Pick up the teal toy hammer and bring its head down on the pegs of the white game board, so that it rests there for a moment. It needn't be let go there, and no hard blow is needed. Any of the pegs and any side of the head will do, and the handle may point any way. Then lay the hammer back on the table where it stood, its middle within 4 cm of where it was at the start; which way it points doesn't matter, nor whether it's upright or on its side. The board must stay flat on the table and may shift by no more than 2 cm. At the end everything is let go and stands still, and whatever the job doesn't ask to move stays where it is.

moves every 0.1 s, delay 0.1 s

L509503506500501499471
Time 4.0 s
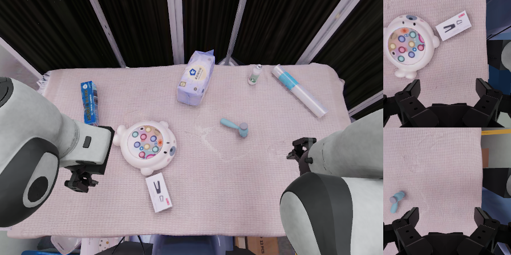C568 R563632268501600502493502400085e554548149 L441636277499600497491497400085e430547163

L518507513500502499471
L535514524499504498474
L543517530499505497483
L549518534499507496492
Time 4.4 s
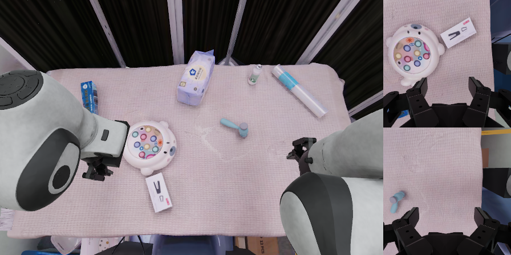C568 R563632268501600502493502400085e554548149 L453641285502600497485497401056e431544174

L550518535499507496500
L551519535499508496500
L552519536499508496500
L551519536498508495500
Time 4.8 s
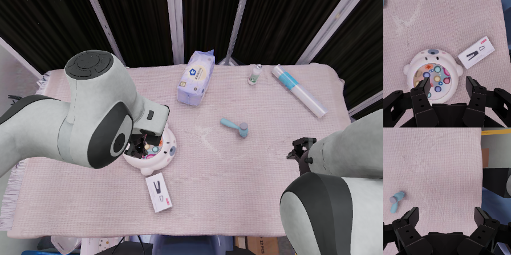C568 R563632268501600502493502400085e554548149 L474649299507600495473497404056e435541197

L551518536498509495500
L551519536499509495500
L551519535499509495500
L551519535498508495500
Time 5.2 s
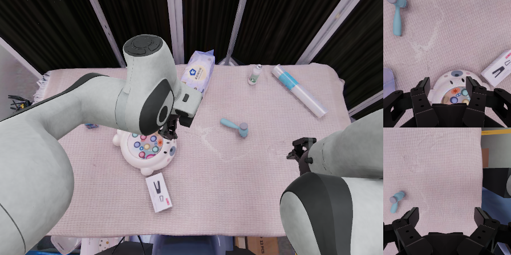C568 R563632268501600502493502400085e554548149 L495657314513599492460498408056e443545220

L551519536498508496500
L551521535499508496500
L551523533499507496500
L545526530499506497500
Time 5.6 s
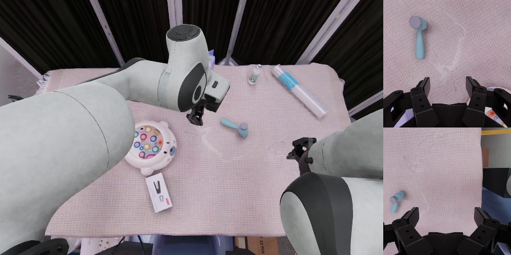C568 R563632268501600502493502400085e554548149 L519667329519598489449500414056e452557241

L541528527499506498500
L532527518499503499500
L526525513
L514521506
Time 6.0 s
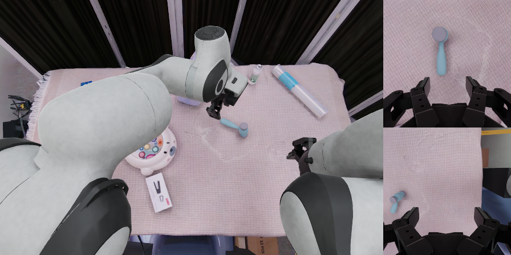C568 R563632268501600502493502400085e554548149 L531678336520597487446500416056e458568251

L509519504
L503510501
L501503501
hold
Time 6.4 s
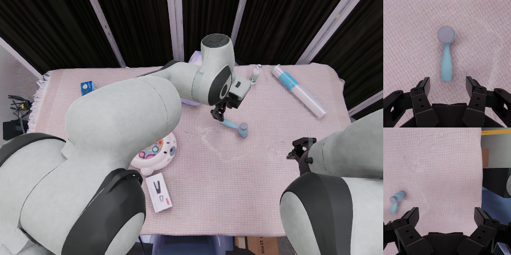C568 R563632268501600502493502400085e554548149 L533682337520597487446500416056e460572254

hold
hold
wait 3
L503510499
L507519497
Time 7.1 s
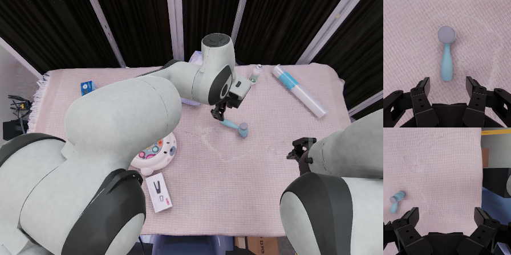C568 R563632268501600502493502400085e554548149 L533683337520597487446500416056e461573255

L510530496500501500500
L511532496
L508527498
L506522499
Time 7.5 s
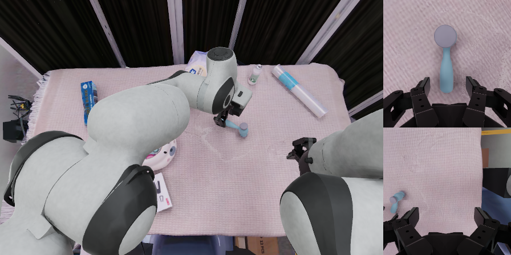C568 R563632268501600502493502400085e554548149 L537696334519597486445499417056e464578257

L503515500
L503512500
L502508500
L502506500
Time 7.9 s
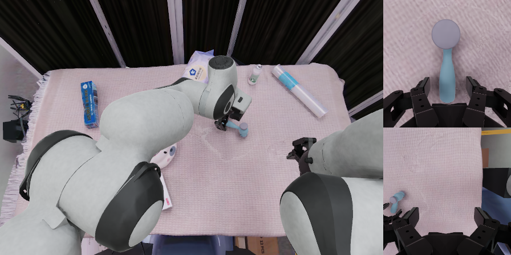C568 R563632268501600502493502400085e554548149 L538701334519597486445499417056e465581259

L501503501
L501501502
hold
hold
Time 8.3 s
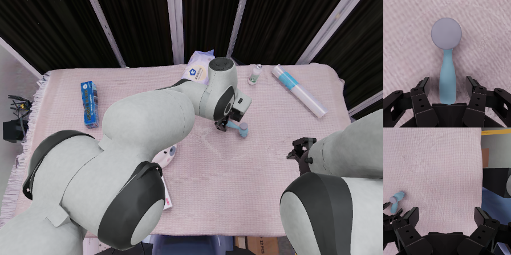C568 R563632268501600502493502400085e554548149 L538702334519597487445500417056e465581259

hold
hold
L500500500500500500460
L500500500500500500460
L500499499500500500460
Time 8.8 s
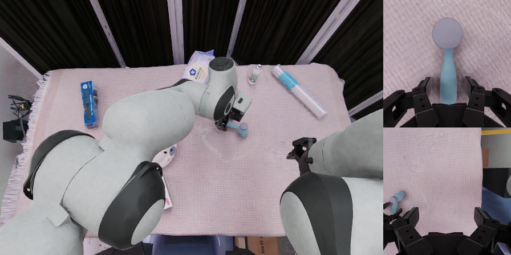C568 R563632268501600502493502400085e554548149 L538702334519597487445500417044e465582259

L500499499500500500460
L500488499500500500465
L500477500500500500474
L499459499500500501476
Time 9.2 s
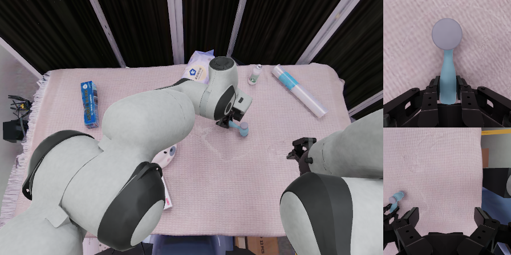C568 R563632268501600502493502400085e554548149 L538698334519597487445500417024e464579257

L498450498500500500476
L489453497500500500476
L480461496
L462479494500500502490
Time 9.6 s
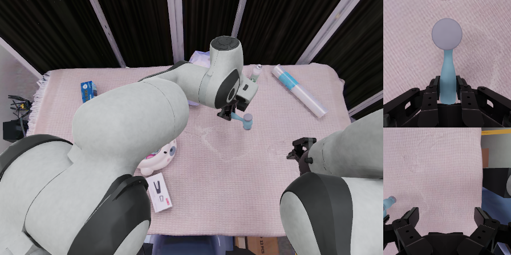C568 R563632268501600502493502400085e554548149 L534679334518598488445500416024e460569251

L450488493501500502490
L441496491502500503490
L439499492503501503490
L440501492503501504490
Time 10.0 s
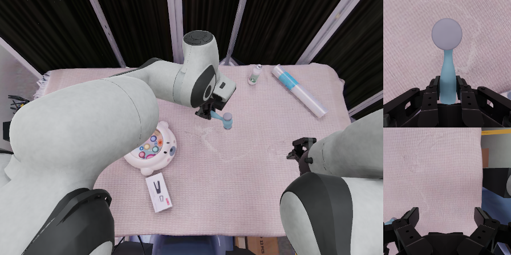C568 R563632268501600502493502400085e554548149 L511676332514599490445499417024e452559245

L440501492503500504490
L440500493503500504490
L439501492504500504490
L440501492504501504490
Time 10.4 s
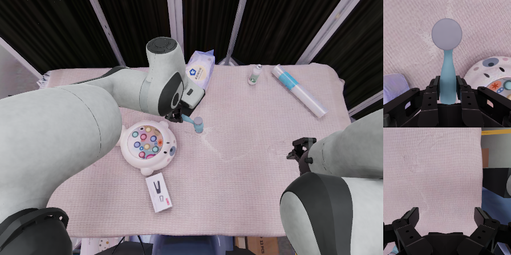C568 R563632268501600502493502400085e554548149 L485676329507600494445499416024e445553238

L440501492503501504490
L443500493502500503490
L446500494503500503490
L455501494502500502490
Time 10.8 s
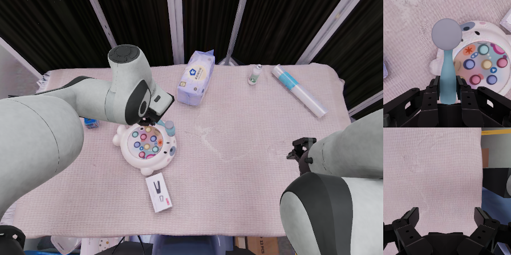C568 R563632268501600502493502400085e554548149 L461676327502600498445499416024e439549232

L463501494502501502490
L473500497
L479500497
L490500498
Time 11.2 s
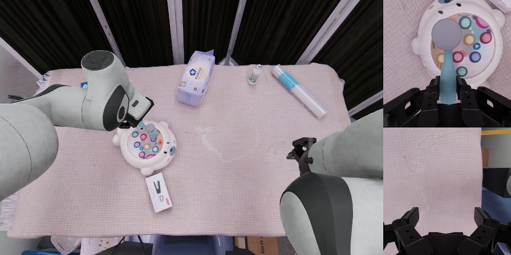C568 R563632268501600502493502400085e554548149 L448677325500600499445499417024e437547229

L498500499
L503500499
hold
hold
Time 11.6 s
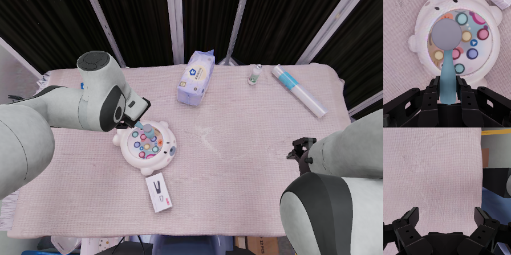C568 R563632268501600502493502400085e554548149 L448677325500600499444500417024e436547229

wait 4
L500507500
L501512500
L502515501
L502511501
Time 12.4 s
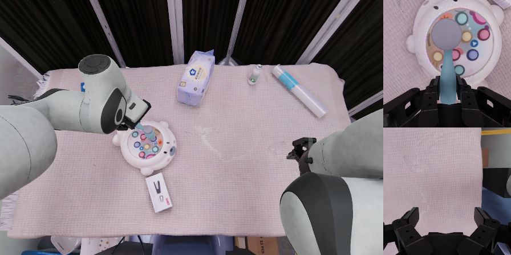C568 R563632268501600502493502400085e554548149 L448680325500600499444500417024e436548230

L501505501
L500504501
L500506501
L500509501
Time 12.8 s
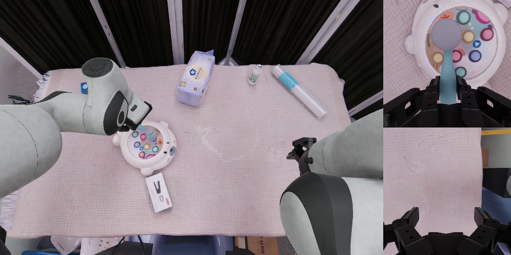C568 R563632268501600502493502400085e554548149 L448682325500600499444500417024e436549232

L500509501
L500507501
L500503501
L500501500
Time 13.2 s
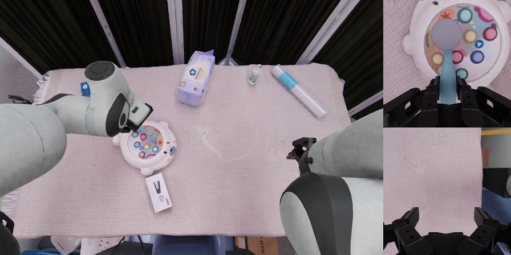C568 R563632268501600502493502400085e554548149 L448685325500600499444500417024e437549234

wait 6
L501502501
L501503501500500501490
L501503501
L500502501
hold
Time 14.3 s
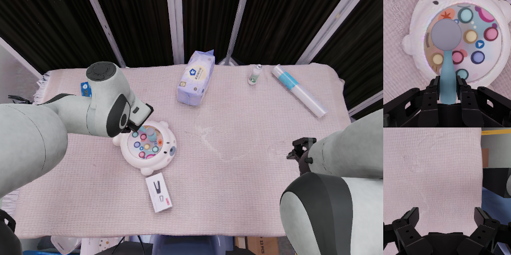C568 R563632268501600502493502400085e554548149 L448685325500600500444500417024e437550234

hold
hold
hold
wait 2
L502489500
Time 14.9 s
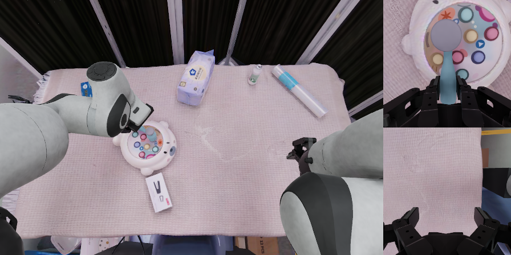C568 R563632268501600502493502400085e554548149 L448686325500600499444499417024e437549234

L503478500
L518473501
L531476501
L551489503498500498490
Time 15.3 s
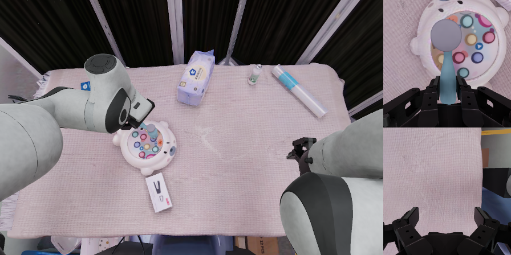C568 R563632268501600502493502400085e554548149 L455677326500600500444500417024e438548232

L558496505497500496490
L561499507496500495490
L561499507496500495490
L561498506496500495490
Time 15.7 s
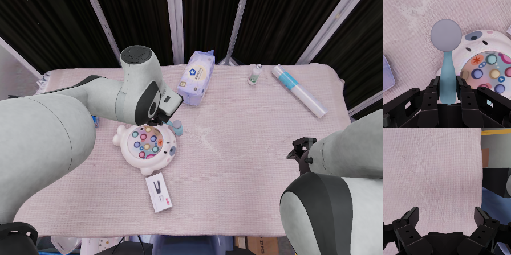C568 R563632268501600502493502400085e554548149 L480677328505600496444500417024e444552236

L561497506496499495490
L561498506496499495490
L562498506496500495490
L562498506496500495490
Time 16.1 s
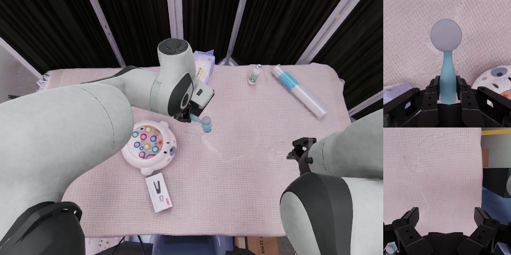C568 R563632268501600502493502400085e554548149 L506677331512599492445500417024e451558243

L561497506496500495490
L558500506497500496490
L555504506498500497490
L542517505
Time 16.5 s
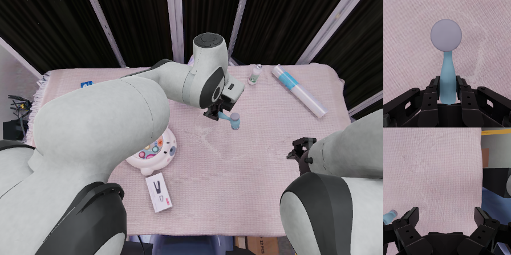C568 R563632268501600502493502400085e554548149 L531679333518598488445500416024e458567251

L529527504
L511534503
L503534503
L499527501
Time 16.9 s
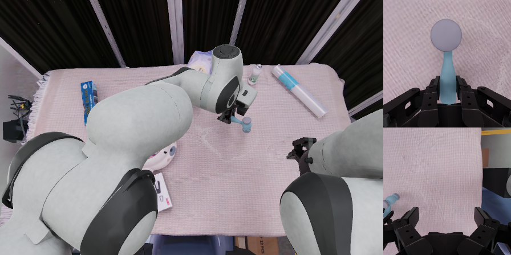C568 R563632268501600502493502400085e554548149 L538694334518598488445499416024e464577256

L501520500
L502511500
L501507501
L500504501
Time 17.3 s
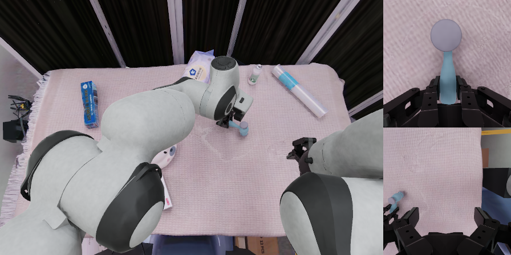C568 R563632268501600502493502400085e554548149 L538701334518598488445499416024e465581259

L500502501
hold
hold
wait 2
L501499500500501500532
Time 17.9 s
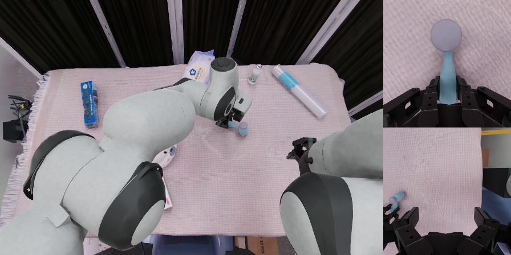C568 R563632268501600502493502400085e554548149 L538702334518598488445500417024e465582259

L501499500500501500532
L501498500500500500532
L500497500500500500524
L500485500500500500516
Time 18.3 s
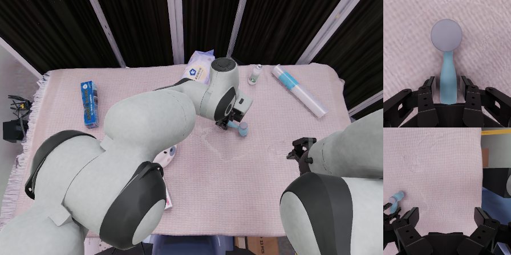C568 R563632268501600502493502400085e554548149 L538702334518598488444500417048e465581259

L499475499499500500508
L499459498
L499454498
L499458497
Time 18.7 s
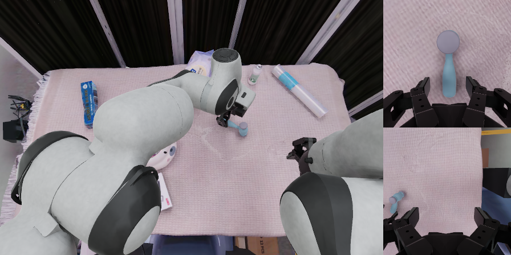C568 R563632268501600502493502400085e554548149 L538689335518598488444500417056e464576256

L499466497
L499477497
L500482498
L500490498
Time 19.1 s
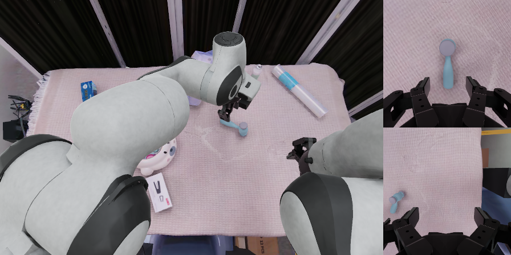C568 R563632268501600502493502400085e554548149 L538678335518598488444500417056e462571253

L500495498
L500499498
L500498499
L500498499
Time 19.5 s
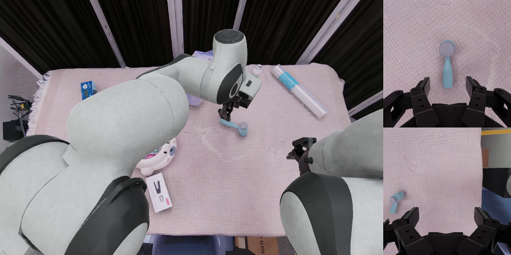C568 R563632268501600502493502400085e554548149 L538677334518598487444499417056e462571253

L500498499
L500498499
L500498499
L500498499
L500498499
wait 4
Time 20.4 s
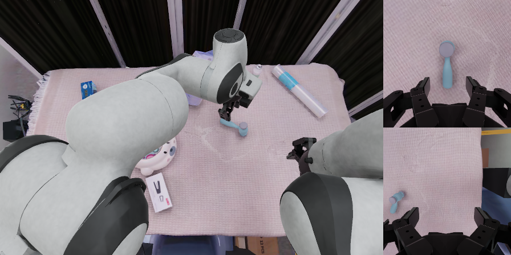C568 R563632268501600502493502400085e554548149 L538677334518598487444499417056e462571252

hold
hold
hold
hold
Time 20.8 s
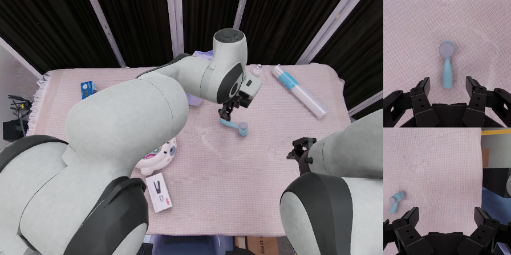C568 R563632268501600502493502400085e554548149 L538677334518598487444499417056e462571252

hold
hold
hold
hold
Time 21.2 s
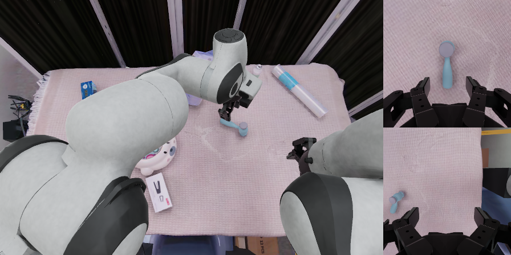C568 R563632268501600502493502400085e554548149 L538677334518598487444499417056e462571252

hold
hold
hold
hold
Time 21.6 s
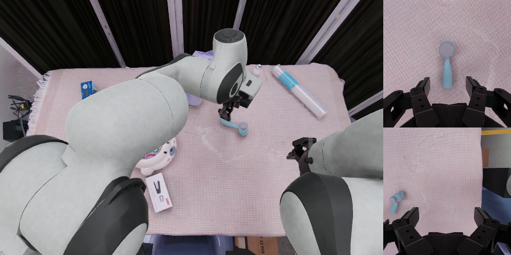C568 R563632268501600502493502400085e554548149 L538677334518598487444499417056e462571252

done
